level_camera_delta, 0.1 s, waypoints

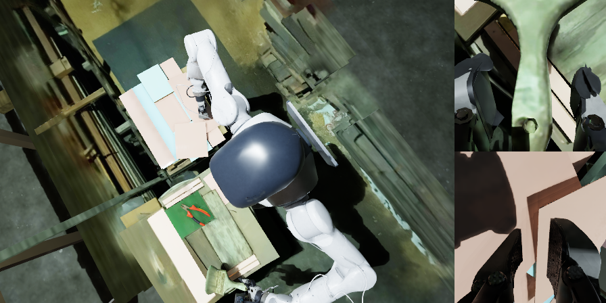R -143 1266 429, 10 74 -66, 9 -67 -74, 19. L 62 1111 -467, -67 74 5, 11 3 99, 55. Camera 1297, 0 99 17, 100 0 0

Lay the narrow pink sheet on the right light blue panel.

R496460494491500500499 L501501500500501499459
